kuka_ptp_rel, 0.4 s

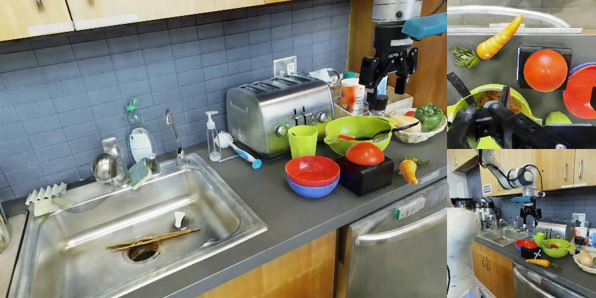R joints 9 -21 -12 -143 -6 123 1, 424 -30 239, 0 0 -100, 2 100 0, 87. Camera -25 587 481, 83 -36 -43, -45 -89 -12

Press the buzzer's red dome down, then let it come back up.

END
